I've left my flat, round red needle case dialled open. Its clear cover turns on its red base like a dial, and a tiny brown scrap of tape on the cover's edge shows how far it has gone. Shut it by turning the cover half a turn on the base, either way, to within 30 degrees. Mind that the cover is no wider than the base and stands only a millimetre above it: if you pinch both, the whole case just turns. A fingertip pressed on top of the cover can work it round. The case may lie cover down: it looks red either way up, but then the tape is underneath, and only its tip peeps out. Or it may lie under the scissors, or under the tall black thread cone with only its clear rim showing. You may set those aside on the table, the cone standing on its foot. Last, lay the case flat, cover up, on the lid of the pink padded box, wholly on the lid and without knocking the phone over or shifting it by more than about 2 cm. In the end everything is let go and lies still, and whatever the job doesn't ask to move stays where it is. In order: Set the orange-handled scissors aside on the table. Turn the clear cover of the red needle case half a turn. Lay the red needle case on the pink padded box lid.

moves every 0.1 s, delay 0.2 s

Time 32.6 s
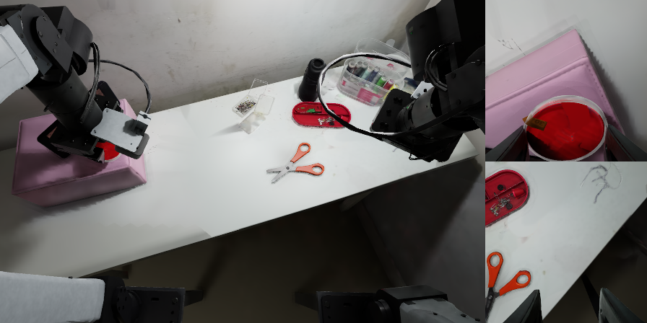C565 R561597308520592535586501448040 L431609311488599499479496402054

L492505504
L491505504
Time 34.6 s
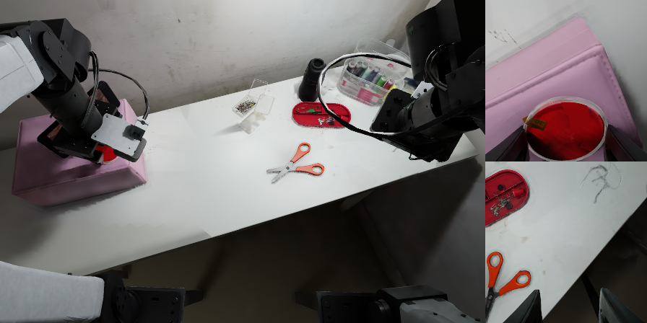C565 R561597308520592535586501448040 L428614312486599499477496403054

hold
L500501501501499500514
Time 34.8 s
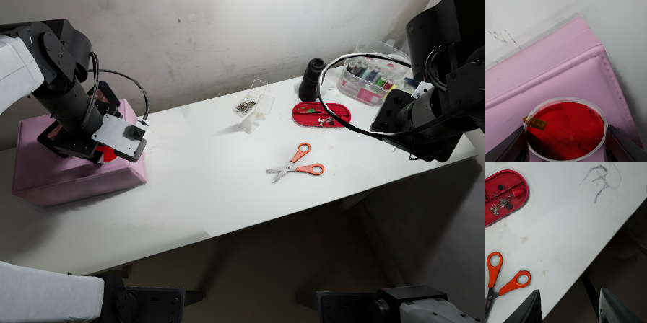C565 R561597308520592535586501448040 L428614312486599499477496403054

L499500501501499500510
L500500501501499500505
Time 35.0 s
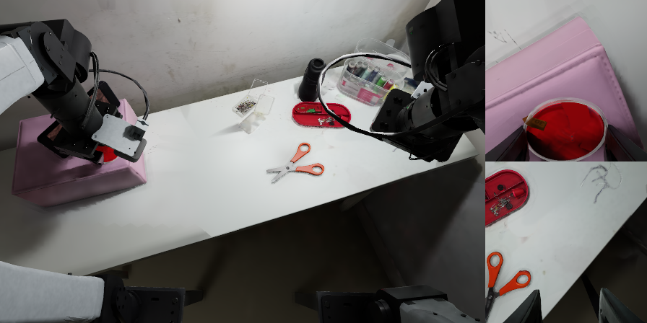C565 R561597308520592535586501448040 L428614312486599499477496403058

L500499501
hold
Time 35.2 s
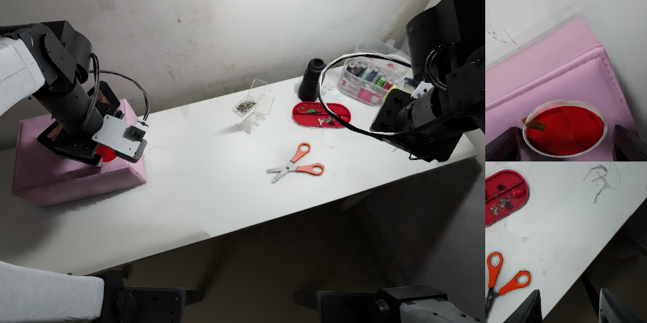C565 R561597308520592535586501448040 L427614312486599500478497403064

hold
hold
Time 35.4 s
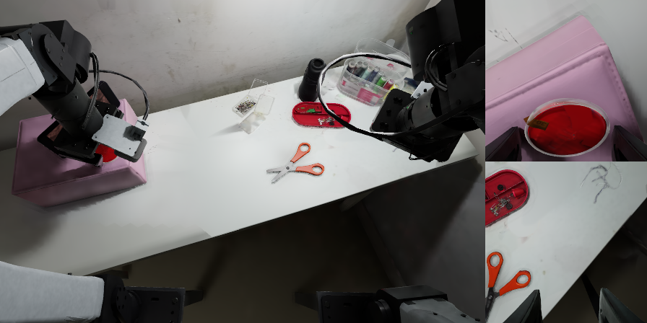C565 R561597308520592535586501448040 L427615312486599500478497403064

L501490499
L501481499
L506468495
L512458493
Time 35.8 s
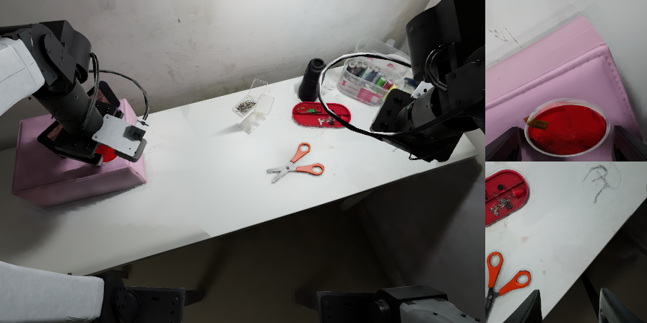C565 R561597308520592535586501448040 L427614312486599499478496403064

L520450486
L527448480
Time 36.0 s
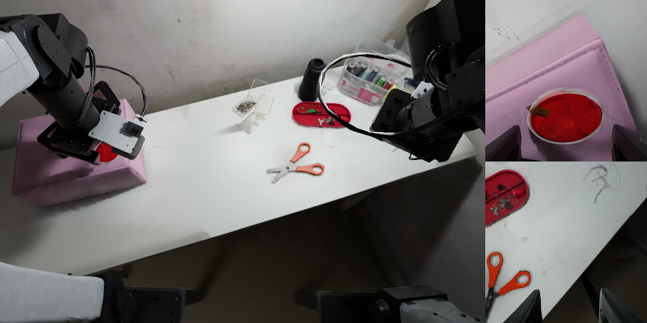C565 R561597308520592535586501448040 L429607312486599502479498402064

L520463481497500499500
L511480484496499500500
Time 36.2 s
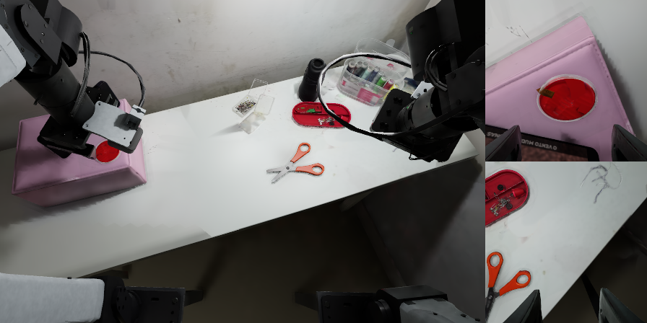C565 R561597308520592535586501448040 L432600311486599503478500403064

L504494488495499500500
L502497494497499500500
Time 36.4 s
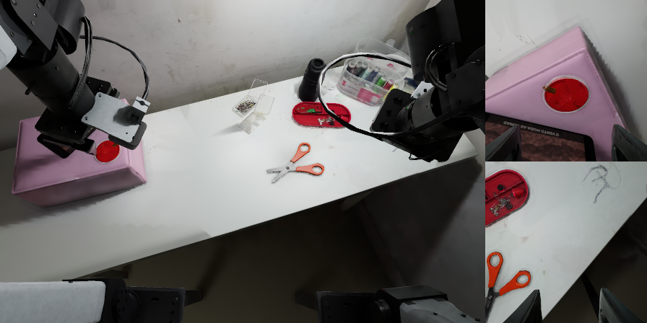C565 R561597308520592535586501448040 L434596309486599503477499403064

L502497497
L502497499
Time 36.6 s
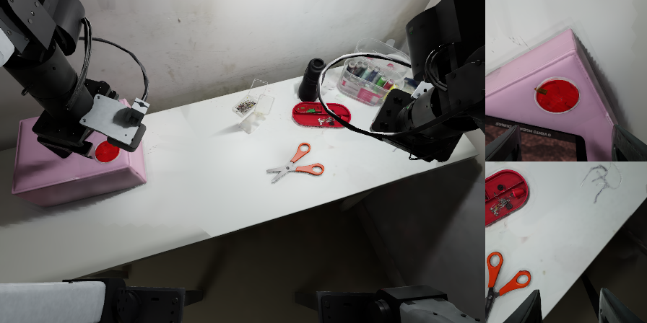C565 R561597308520592535586501448040 L434596307486599500478497402064

L502497500
L501497501
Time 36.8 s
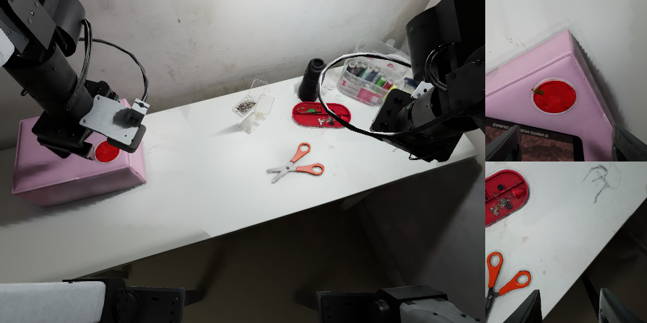C565 R561597308520592535586501448040 L434596307486599500479497402064

L501498501
hold
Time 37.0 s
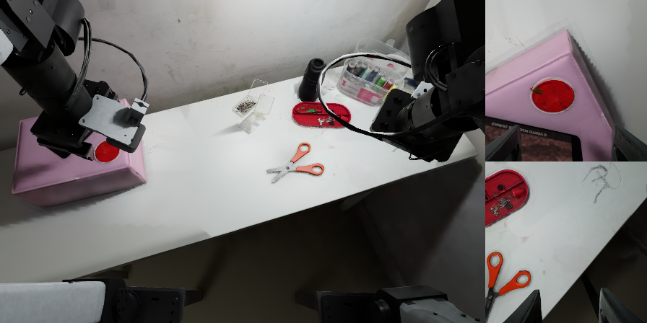C565 R561597308520592535586501448040 L434595307486599500479497402064

hold
hold
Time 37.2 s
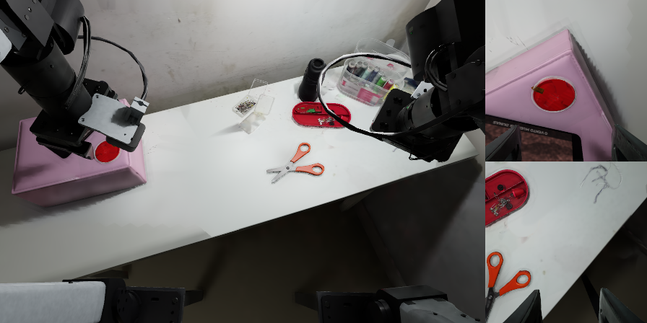C565 R561597308520592535586501448040 L434595307486599500479497402064

hold
hold
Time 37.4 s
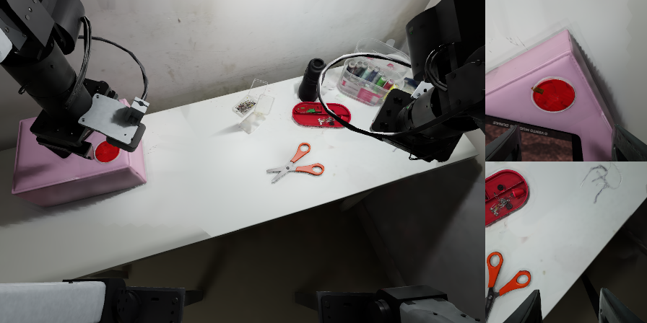C565 R561597308520592535586501448040 L434595307486599500479497402064

hold
hold
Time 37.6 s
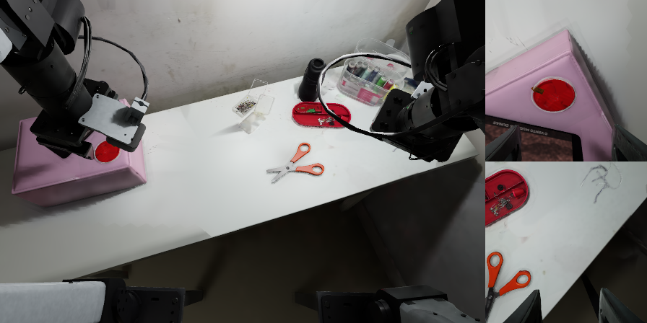C565 R561597308520592535586501448040 L434595307486599500479497402064

hold
hold
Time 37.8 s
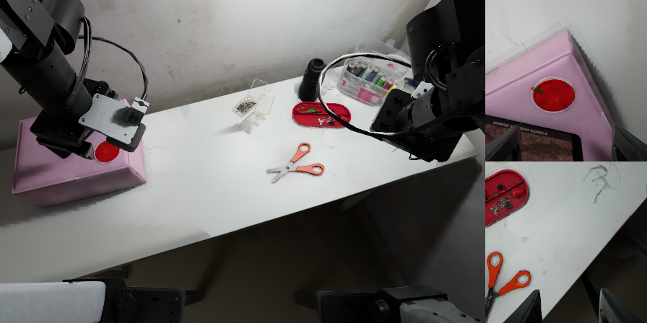C565 R561597308520592535586501448040 L434595307486599500479497402064

hold
hold
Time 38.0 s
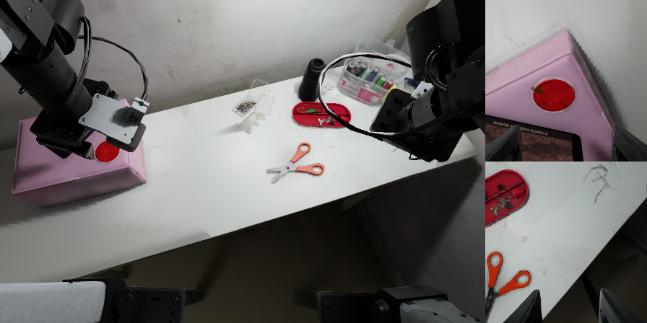C565 R561597308520592535586501448040 L434595307486599500479497402064

hold
hold
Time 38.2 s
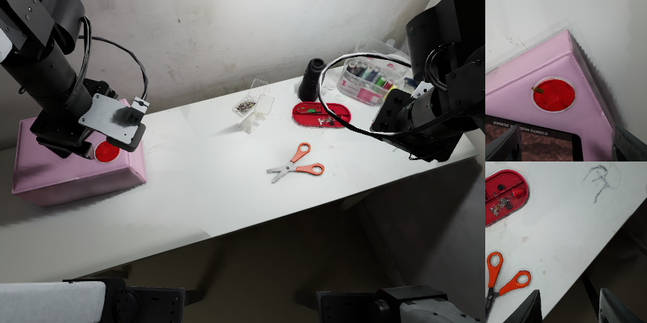C565 R561597308520592535586501448040 L434595307486599500479497402064

hold
hold
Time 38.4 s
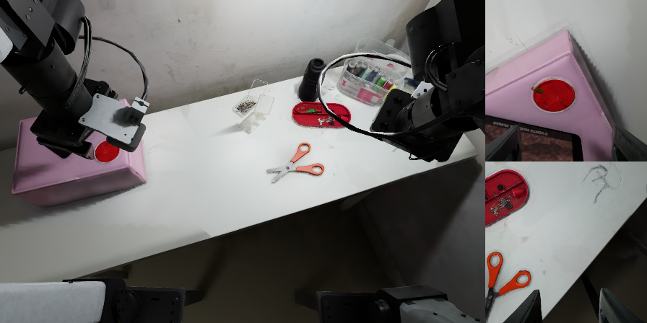C565 R561597308520592535586501448040 L434595307486599500479497402064

done
